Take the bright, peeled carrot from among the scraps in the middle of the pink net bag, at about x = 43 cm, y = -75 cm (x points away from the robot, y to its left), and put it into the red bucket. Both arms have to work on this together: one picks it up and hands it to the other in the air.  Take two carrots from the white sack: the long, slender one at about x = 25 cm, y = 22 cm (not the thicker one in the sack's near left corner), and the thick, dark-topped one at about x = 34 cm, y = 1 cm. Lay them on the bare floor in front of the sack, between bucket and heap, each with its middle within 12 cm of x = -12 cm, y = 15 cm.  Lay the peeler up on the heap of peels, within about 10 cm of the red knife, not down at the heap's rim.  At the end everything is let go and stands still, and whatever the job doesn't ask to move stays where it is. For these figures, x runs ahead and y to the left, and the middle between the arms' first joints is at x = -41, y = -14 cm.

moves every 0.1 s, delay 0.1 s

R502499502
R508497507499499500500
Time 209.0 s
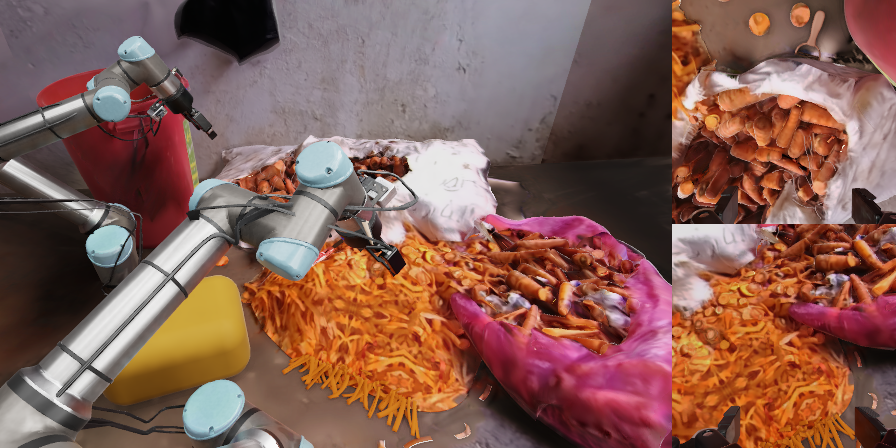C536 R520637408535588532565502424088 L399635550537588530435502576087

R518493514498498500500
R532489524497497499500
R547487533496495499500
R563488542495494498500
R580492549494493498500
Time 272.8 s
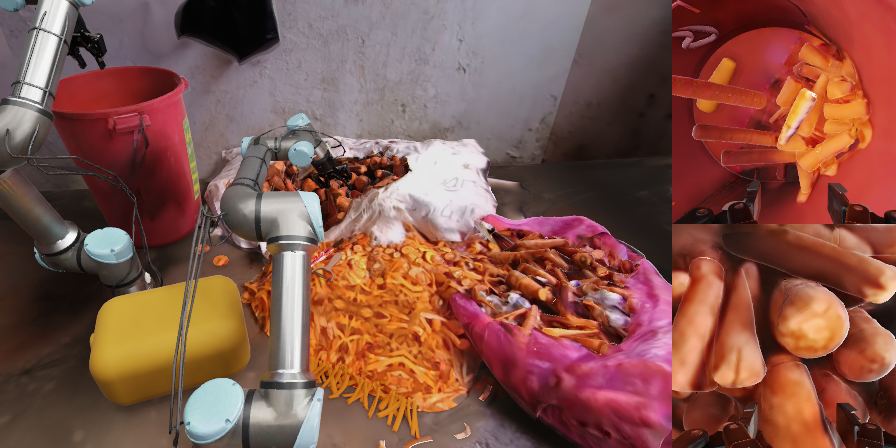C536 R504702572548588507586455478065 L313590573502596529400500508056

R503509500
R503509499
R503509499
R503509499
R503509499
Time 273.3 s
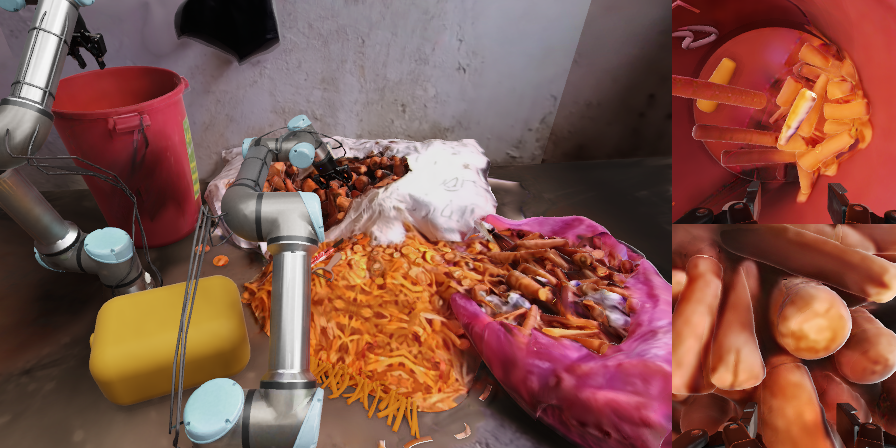C536 R504703572548588507586455478065 L313590573502596529400500508056

R503508499
R502508499
R502507499
R501506499
R501506500
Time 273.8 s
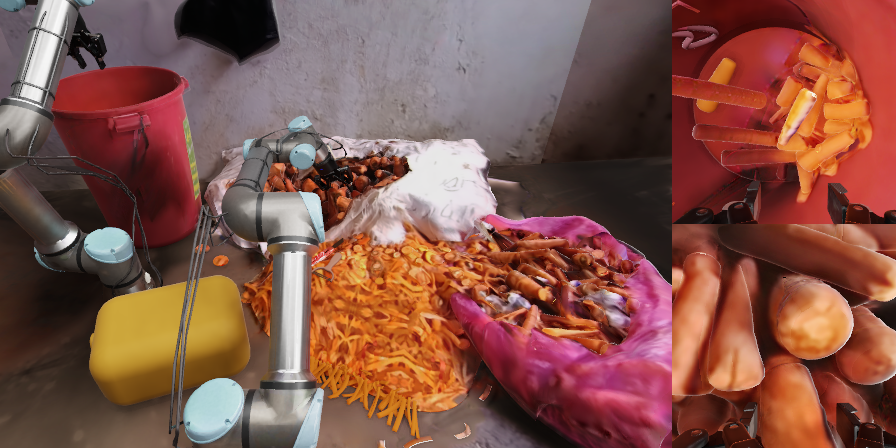C536 R505704572548588507586455478065 L313590573502596529400500508056

R501504500
R500503500
hold
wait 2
R500501500499500500460
R500501500499500500460
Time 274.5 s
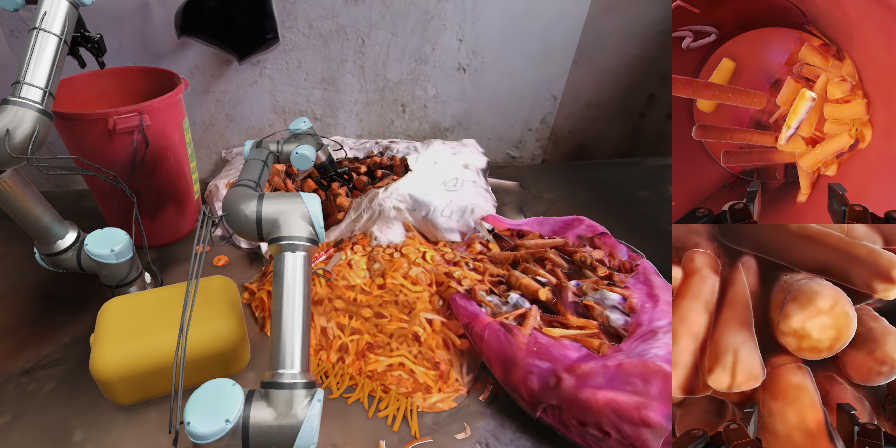C536 R505705572548588507586455478065 L313590573502596529400500508056

R499501500499500500460
R499500499
R499499497499500500460
R499499497499500500460
R499499498500500500460
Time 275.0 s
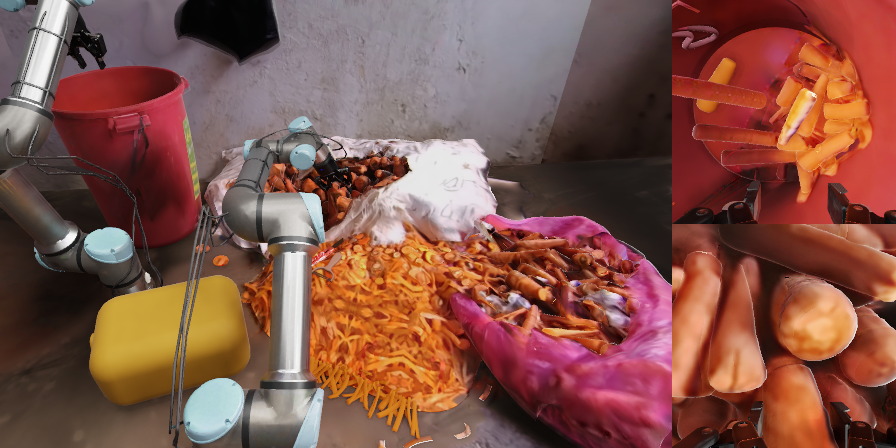C536 R505705572548588507586455478055 L313590573502596529400500508056

R499499498
R499499498
R499499498
R499499498
R499499498
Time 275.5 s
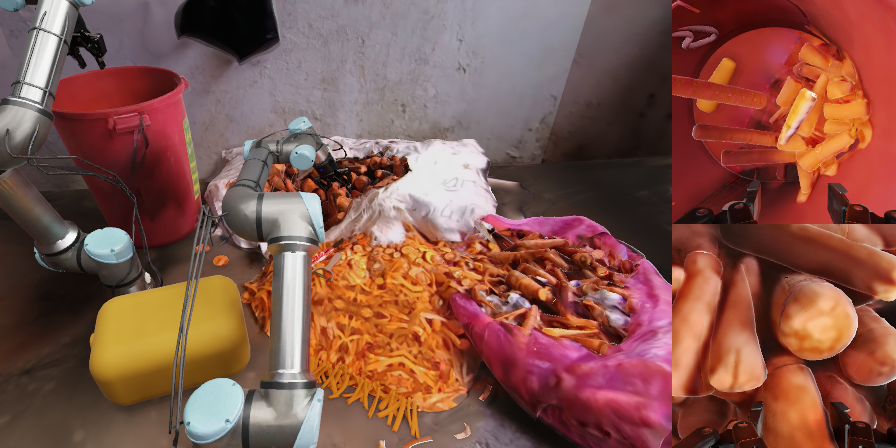C536 R504705572548588507586455478055 L313590573502596529400500508056

R499499498
R499499498
R499498498
R499499498
R499498498
R499493499
R498487499
R498483499
R498478500
R499474501
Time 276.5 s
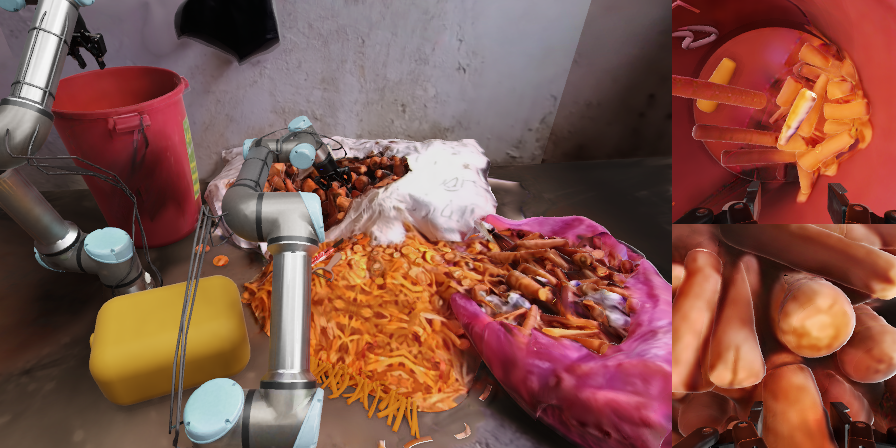C536 R504702571547588506587455478055 L313590573502596529400500508056

R499472501
R499470501
R499469501
R499468501
R499472501
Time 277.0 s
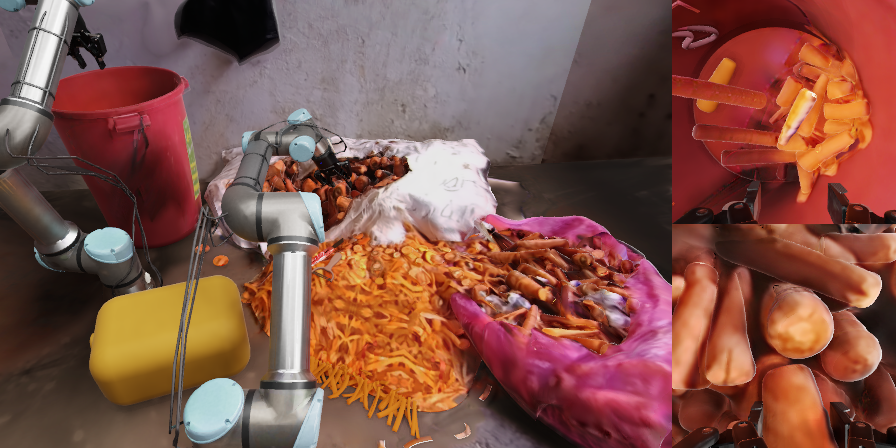C536 R504697572547588506587455478055 L313590573502596529400500508056

R498472500
R498472500
R498471499
R498470499
R498469498
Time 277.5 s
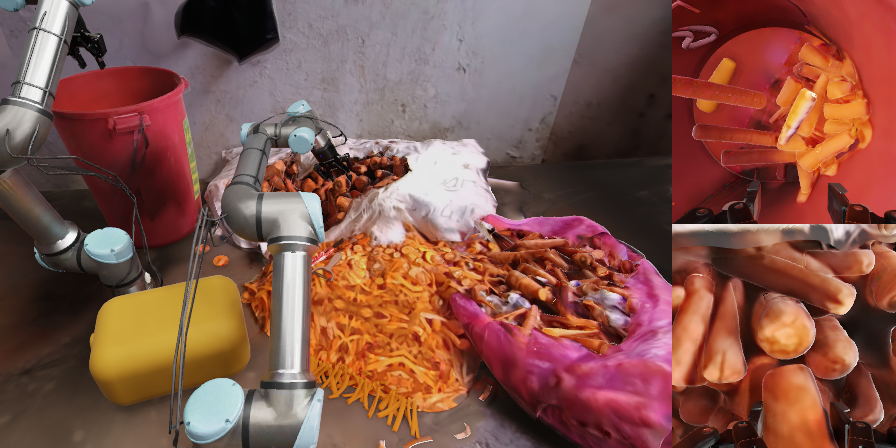C536 R504690571547588506587455478055 L313590573502596529400500508056

R498468498
R498468498
R498470498
R498476499
R498482499
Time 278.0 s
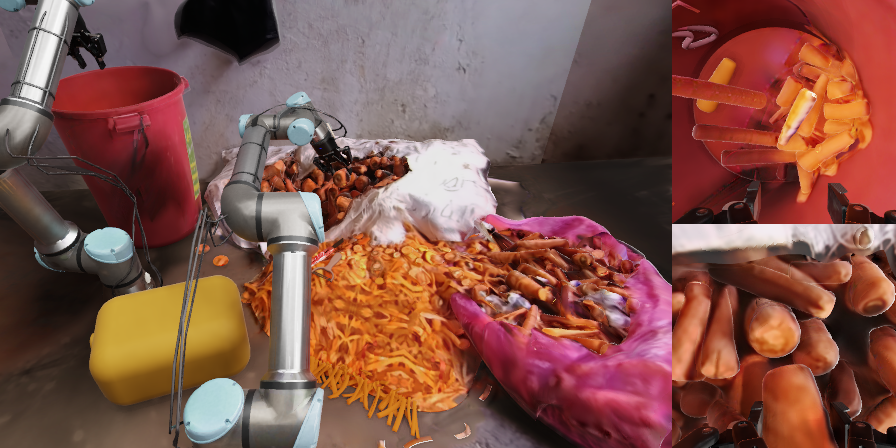C536 R504683571547588506587455478055 L313590573502596529400500508056

R498487500
R498491500
R498492500
R498494500
R499494500
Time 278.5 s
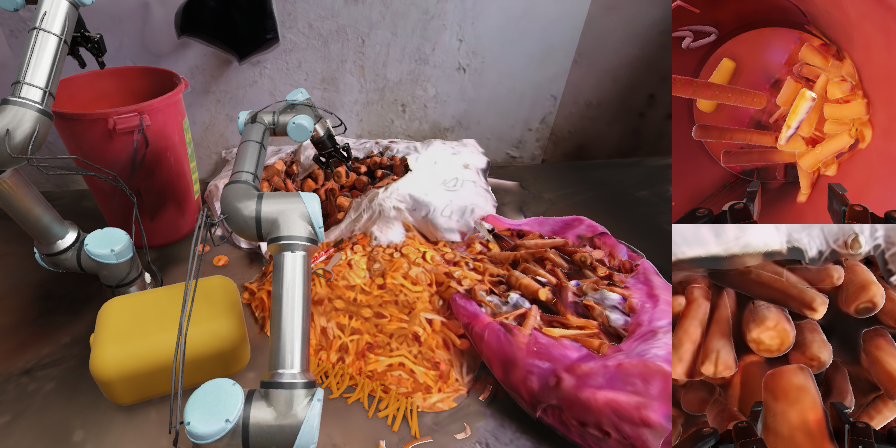C536 R504681571547588506587455478055 L313590573502596529400500508056

R499494500
R500496500
R500498500
hold
hold
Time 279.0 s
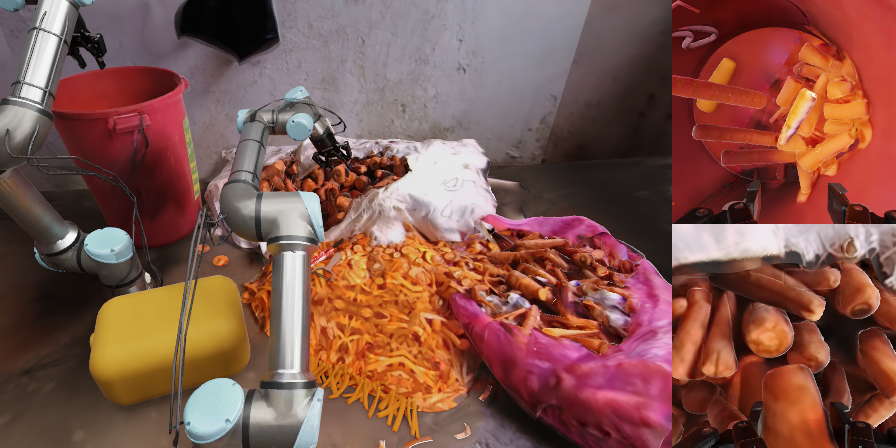C536 R503679571548588507586455478055 L313590573502596529400500508056

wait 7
R496501501
R483503502499497502490
R463507504499494504490
R438511504499489507490
R413513503500484509490
R390516498500479512490
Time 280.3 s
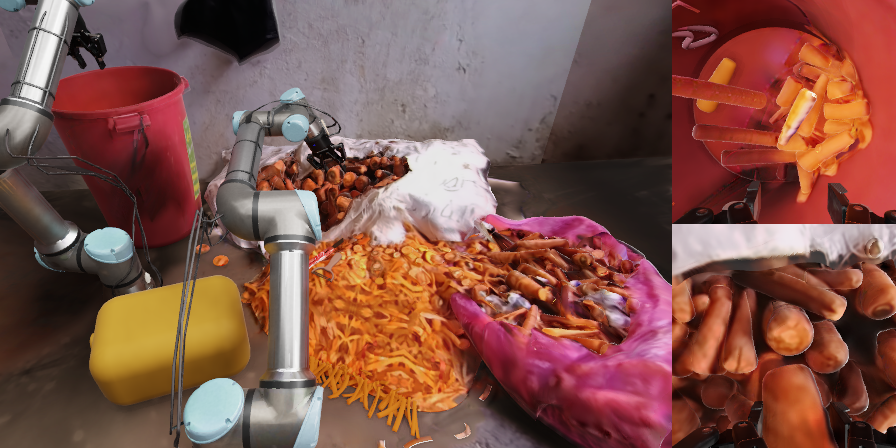C536 R491683572543590509590459485055 L313590573502596529400500508056

R370520490500475514490
R394516489500480511490
R384518479500477512490
R375520467500475513490
R400516471500479511490
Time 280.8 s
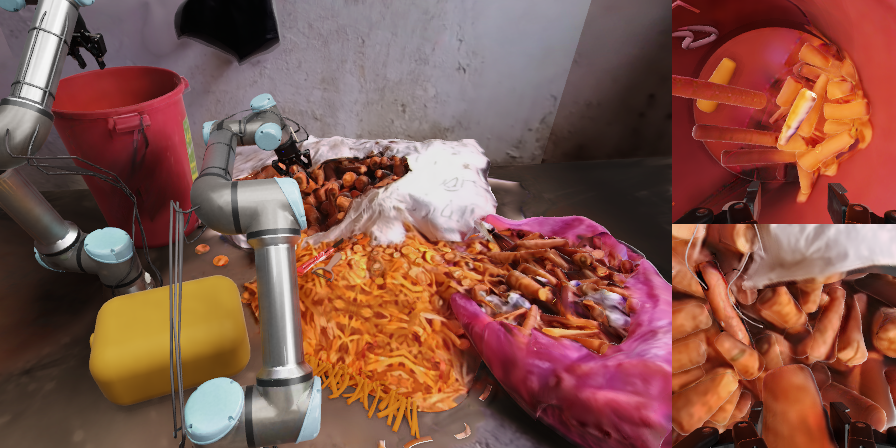C536 R455689567528595517595471507055 L313590573502596529400500508056

R388519459500476513490
R381522445500473514490
R404517453500478511490
R397520440500476512490
R396521429500474513490
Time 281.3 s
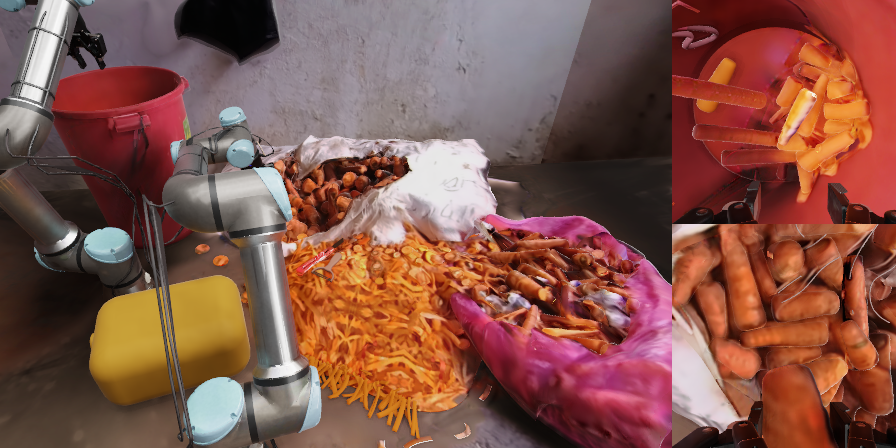C536 R424695553510597522594483531055 L313590573502596529400500508056

R418516441500479510490
R416518431500477511490
R421518425500477511490
R423518419500476512490
R430517419500477511490
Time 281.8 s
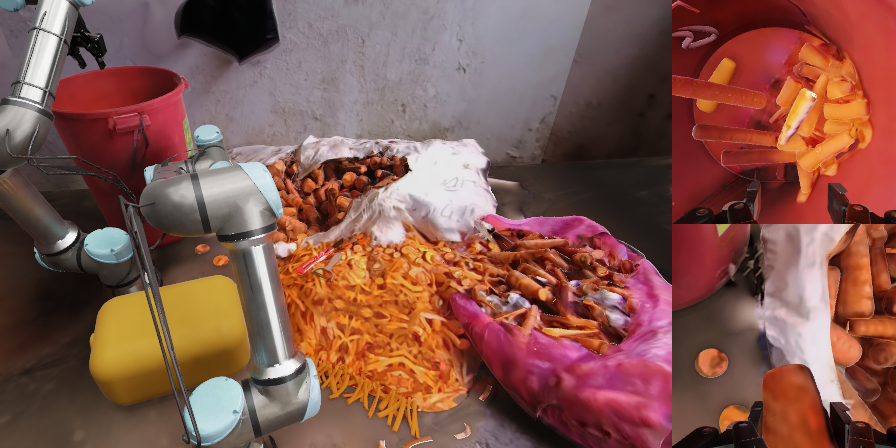C536 R398701532494597522585494553055 L313590573502596529400500508056

R442515427500480510490
R458511444500485507490
R473506463500490505490
R485503478500494503490
R492500489500497502490
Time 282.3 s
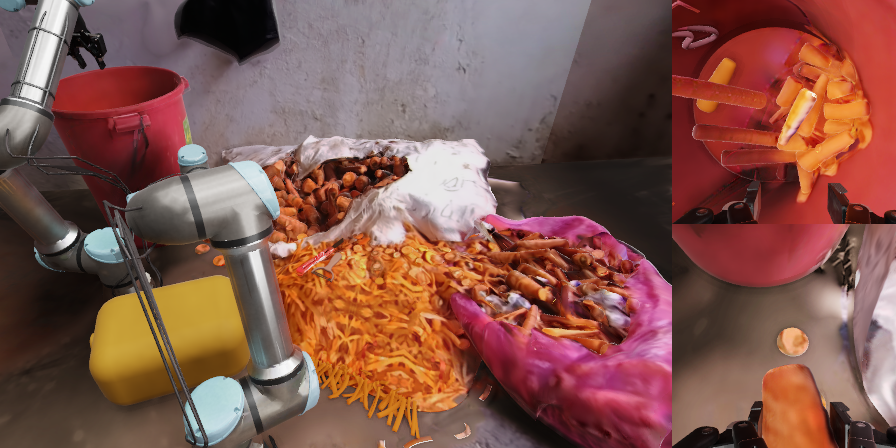C536 R387705516484597520577499564055 L313590573502596529400500508056

R496499495
R498499498
R498499499
hold
hold
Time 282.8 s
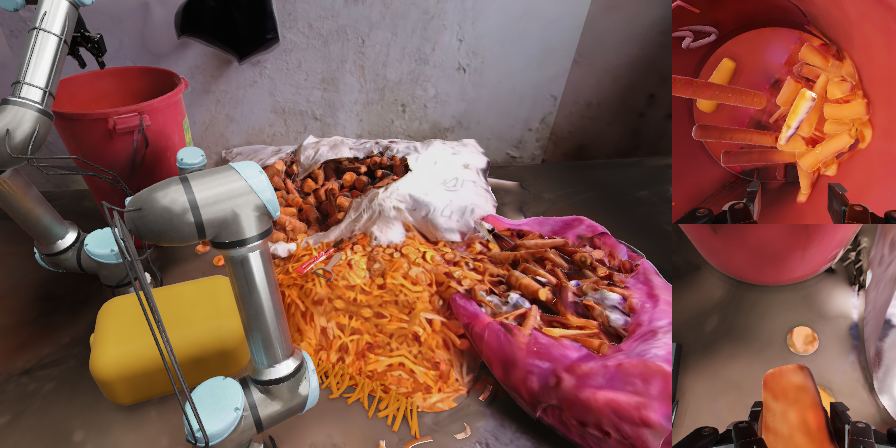C536 R386705515483597520576500565055 L313590573502596529400500508056

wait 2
R494519501
R481560502
R470601498
R469613495
R476591494
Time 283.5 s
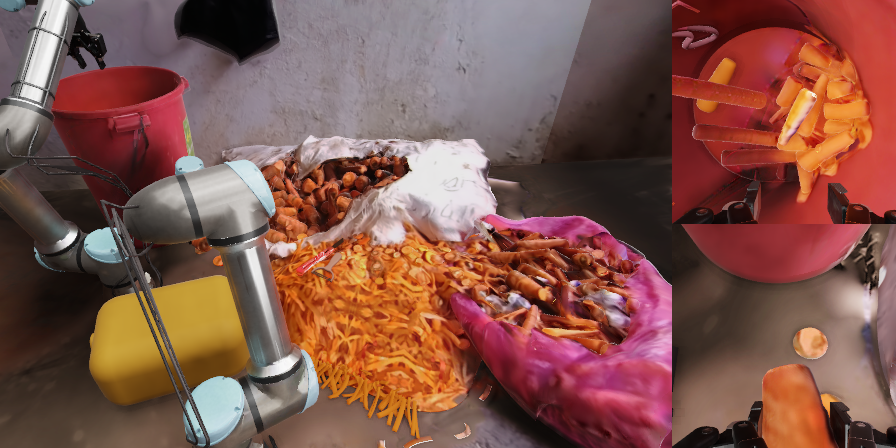C536 R380722515482596520576500566055 L313590573502596529400500508056

R485562494
R492535496
R497519498
R499510499
R500506499
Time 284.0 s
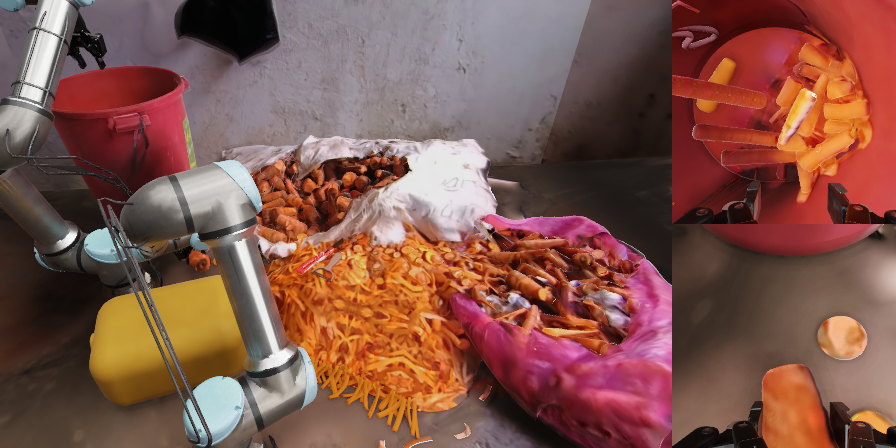C536 R377733514482596520576500566055 L313590573502596529400500508056

R501504500
R501502500
hold
hold
hold
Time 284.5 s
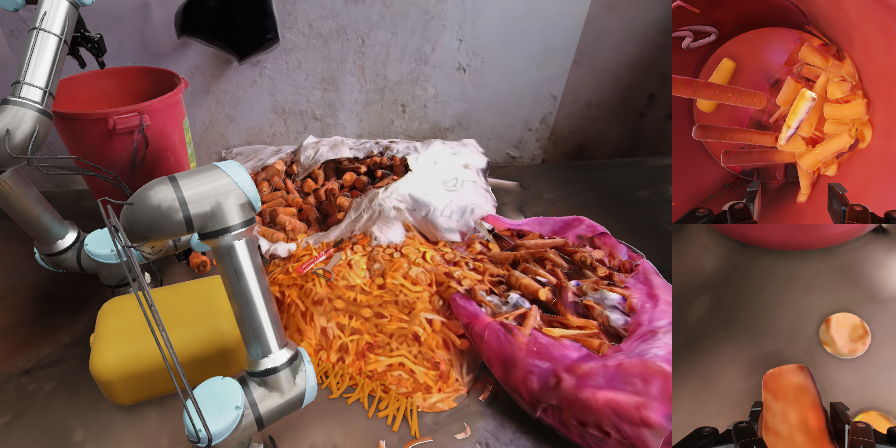C536 R377735514483597520576500565055 L313590573502596529400500508056

hold
R500498500500500500522
R500498500500500500522
R500498500500500500522
R500498501500500500522
R499497501500500500519
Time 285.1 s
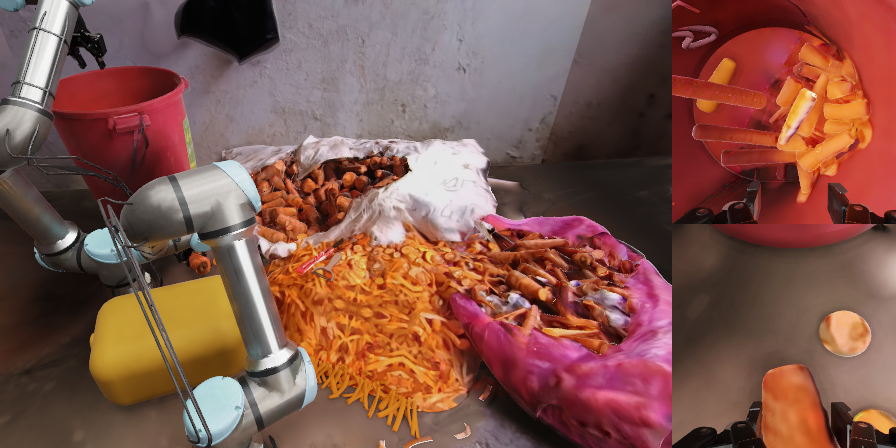C536 R377734514483597519576500565075 L313590573502596529400500508056

hold
hold
hold
hold
hold
